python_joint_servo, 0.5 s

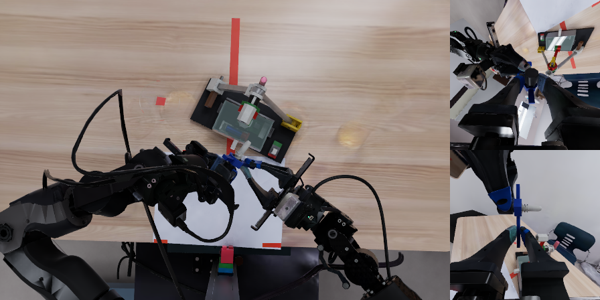R joints -6 46 -28 113 18 14 17, 261 -15 305, 56 82 9, 80 -56 22, 5. L joints -84 -47 70 115 71 -30 -70, 251 16 334, 10 -53 -84, 60 70 -38, 22. Camera 222 20 1209, 7 0 -100, 4 -100 0
right.servo_j([-0.110, 0.806, -0.492, 1.979, 0.320, 0.247, 0.304])
right.gripper.move(0.005)
left.servo_j([-1.460, -0.825, 1.219, 2.010, 1.246, -0.515, -1.222])
left.gripper.move(0.022)

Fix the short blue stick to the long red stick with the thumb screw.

right.servo_j([-0.115, 0.804, -0.493, 1.979, 0.316, 0.244, 0.306])
right.gripper.move(0.023)
left.servo_j([-1.460, -0.825, 1.219, 2.010, 1.244, -0.515, -1.221])
left.gripper.move(0.000)
